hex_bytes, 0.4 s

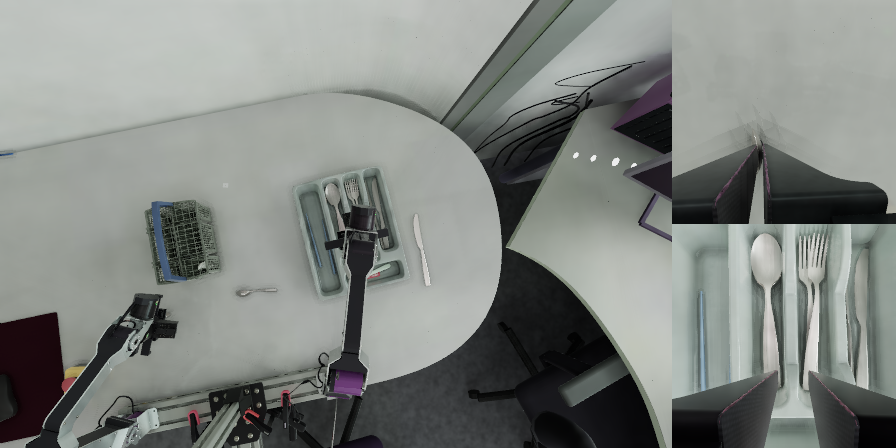R 55 969 72, 0 97 24, 97 -6 22, 23. L -522 1068 -173, -13 99 3, -16 1 -99, 0. Camera 1094, 0 99 10, 100 0 0

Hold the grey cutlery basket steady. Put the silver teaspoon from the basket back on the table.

88EA048B67DA736841D14803800800800800800FFF
